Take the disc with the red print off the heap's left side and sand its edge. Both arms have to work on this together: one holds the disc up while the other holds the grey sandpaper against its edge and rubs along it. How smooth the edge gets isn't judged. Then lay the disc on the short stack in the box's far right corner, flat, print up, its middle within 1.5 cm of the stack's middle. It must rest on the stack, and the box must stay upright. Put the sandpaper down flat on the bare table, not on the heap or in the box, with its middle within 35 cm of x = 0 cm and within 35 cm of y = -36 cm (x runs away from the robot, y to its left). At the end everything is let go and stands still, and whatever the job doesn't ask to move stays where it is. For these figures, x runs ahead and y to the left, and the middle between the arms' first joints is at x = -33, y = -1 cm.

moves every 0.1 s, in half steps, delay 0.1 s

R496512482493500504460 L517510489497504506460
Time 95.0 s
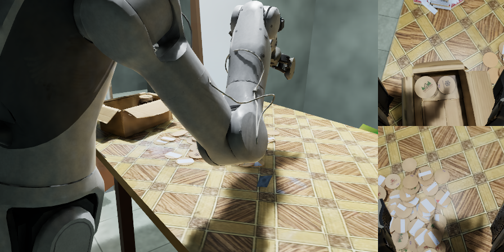C519 R563542491538560570587503451121e520554389 L467540562559559555570497429121e383553491

R491524463484500507460 L532522476494508511460
R490530448479498510460e534480457 L548530466490510516460
R488534441477498511460e570448423 L554532463489510517470e514472537
R496532439476500507460 L551528466490510516482e507468541
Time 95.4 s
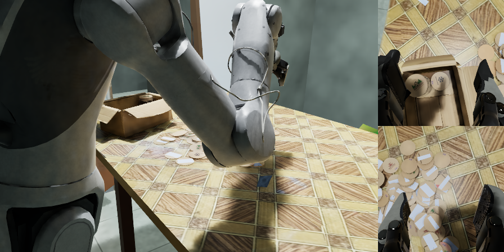C519 R559548483531571563587505452066e525550383 L475545556556567548566498425069e387550494

R501532436475500506469 L545530469493512518492
R494534438475498509485e558424431 L551532463490512518500
R497530441476500507495e548428440 L551530463490512516500
R500528438476500504500 L549530467492512517500
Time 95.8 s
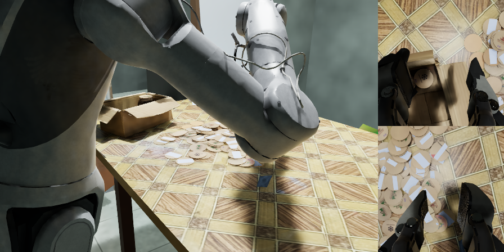C519 R557555472525583551588503452035e536538370 L485552549551577539559501420061e391544501

R493532436475500509500 L549534467490510518500
R493532442477500509500e525440460 L545530469493510518500
R496530442476500507500 L545528469494510517500
R494532438475498509500 L551530463492512517500
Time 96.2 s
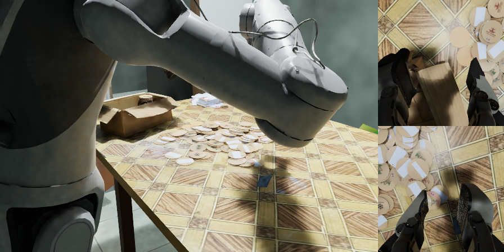C519 R555562460519591537588501452035e541528362 L494558543544584531554503416061e397536506

R493530442477498509500 L549530464490512516500e548458514
R497530441477500509500 L548530466492510517500e552456510
R491532438475500511500 L551530466490510518500
R494530441476500510500 L549528464492510517500
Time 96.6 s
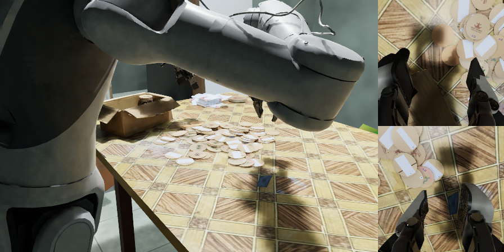C519 R552568450511597524589501454035e542520358 L502564536537590522548502412061e406529507

R497530441477500509500 L547530467492510514500
R493536439477500509500 L547538467492510514500e559458486
R493536439479500510500 L547538467492508514500e559454483
R491538446484500507500 L535538479497506511500
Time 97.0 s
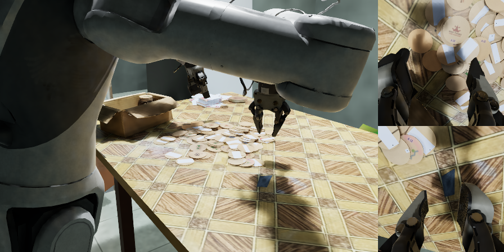C519 R549576437503600507589501454035e543513354 L513572528527595513540501409061e420523503

R494538455489502503500 L528540483499502504500
R490538462492500503500 L520540486499502504500
R490532468493500504500e497486486 L516534487
R493526473494500503500e500484489 L514526489
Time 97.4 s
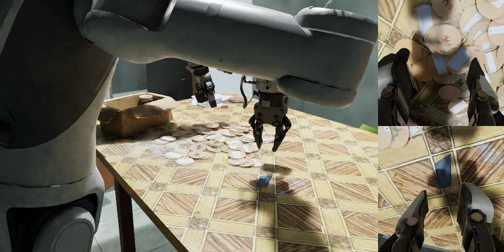C519 R547583430500600500589500454035e543511351 L518579525525596511539501408061e426520500

R499518482 L511520494e513486496
R499514487 L507518496e510486499
R497514489 L503514503
R496514487 L503514500
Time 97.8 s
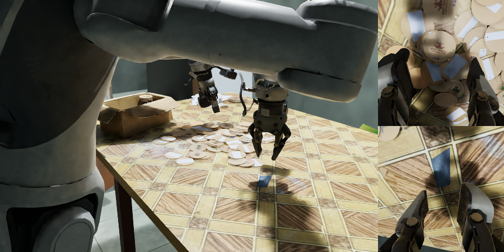C519 R547585428500600500589500454035e542510350 L519582525525596512539501408061e429519498

R494514489 L506512494
R494514489 L506512494
R496514490 L504512496
R497508492 L503508497
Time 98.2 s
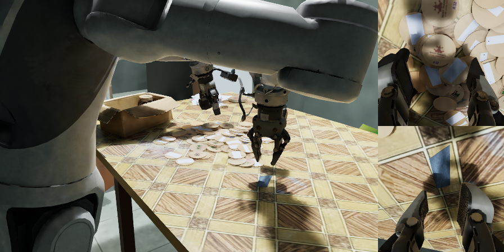C519 R546588426500600500589499454035e542510349 L520584524525596512539501408061e430519497

R499504496 L500506497
hold
Le501492501
Le503492503
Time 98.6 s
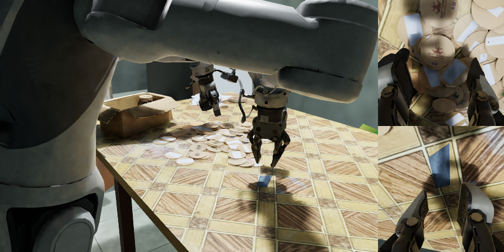C519 R546588425500600499589499454035e542509348 L521585523525596511538500408061e430518497

L500498506
L500500503
hold
hold
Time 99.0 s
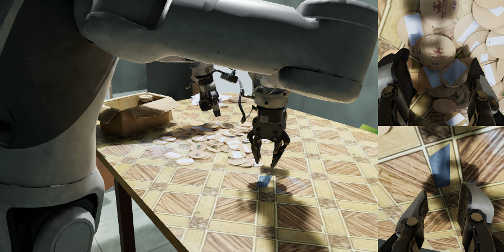C519 R546589425500600499589500454035e542509348 L521585524525596512539502408061e430518497

hold
hold
hold
hold
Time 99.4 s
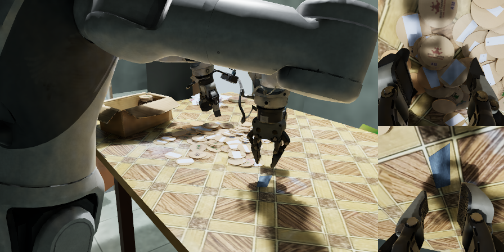C519 R546589425500600499589500454035e542510348 L521585524525596512538501408061e430518497

R499506499500498500500 L499508501
R497514497500496500500 L497516503
R496526496500494500500 L493530504
R497530497500494500500 L492538503
R497522497 L493530501
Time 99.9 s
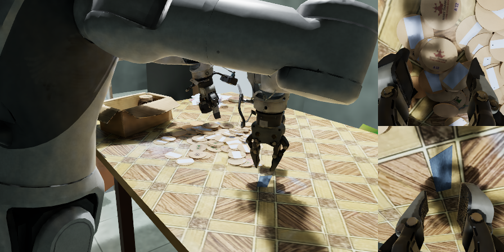C519 R546593425500600500590500457035e542510348 L520589525525596512539501408061e430519496

R497516500 L497524497
R499516501 L500520497
R499516501500498500500 L499522496
R499514501 L499520499
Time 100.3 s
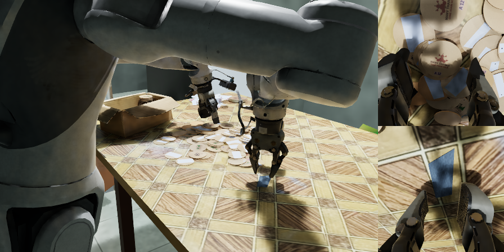C519 R545596424500600499591500458035e542511349 L520593525525596512539501408061e430520495

R499512501 L500516497
R499512501 L500514497
R499512501 L499516496
R499512501 L499516496
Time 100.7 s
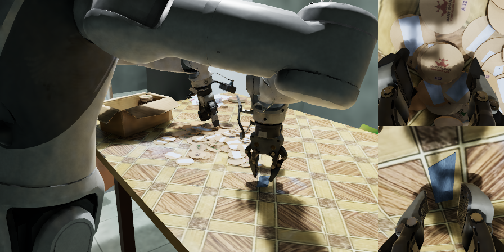C519 R545598424500600499591500458035e542512349 L520596525525596512539501408061e431520494

R499506501 L499510496e507494496
L500504497
hold
hold
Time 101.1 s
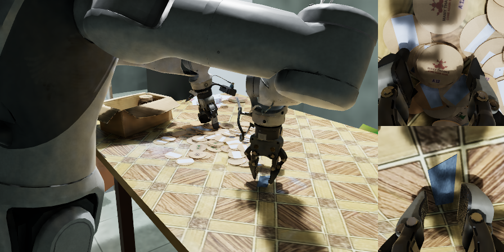C519 R545599424500600499591500458035e542512349 L520597525525596512538501408061e431520494

hold
hold
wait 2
R500502500 L500502500499500501473
R500504500 L500502500499500501473
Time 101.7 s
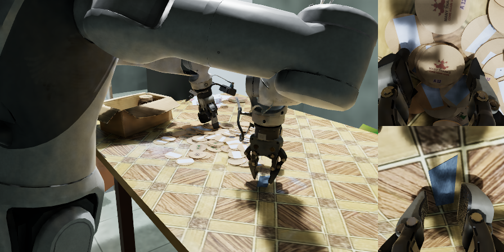C519 R545599425500600499591500458035e542512349 L519597525524596512539501408052e432520494

R500504500 L503498497500500500482
R500506500 L504498496499502499485
R500506500 L501500499500500500485
R501506499 L497502503500498500485
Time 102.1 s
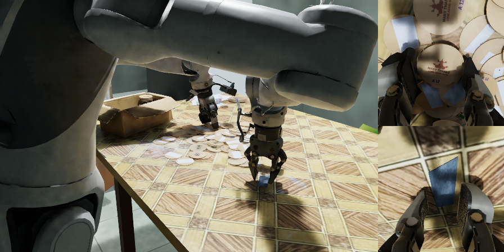C519 R545600425500600500591500458035e542512350 L520597525525596511538501408050e432520494

R501504499
R500500500 L500500500
hold
R500498500
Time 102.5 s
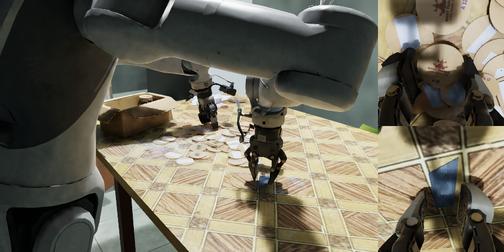C519 R545600425500600500591500458035e542512350 L519597525524596511539501408050e432520494

R500496500
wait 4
R500498500500500500465
R500502500500500500465
R501502499500500500477
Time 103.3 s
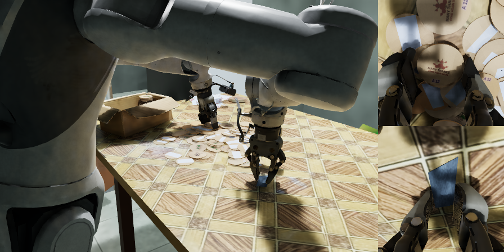C519 R545600425500600499591500458023e542512350 L520597525525596511539501408050e432520494

R501502499500500500477
R500502500500500500477
hold
R500506500
R501508499
R499510499
R500500500
